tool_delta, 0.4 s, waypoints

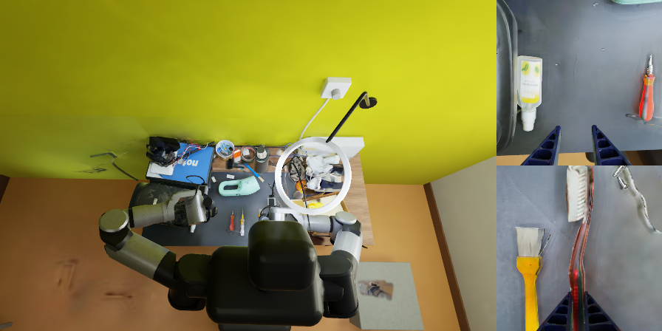R 133 1269 191, -1 97 25, 100 0 3, 11. L -186 1157 202, 0 99 14, 100 0 -2, 29. Camera 1308, 1 93 36, 100 -1 0

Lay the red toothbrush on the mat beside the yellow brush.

R488499513500498500489 L500500500500499499501
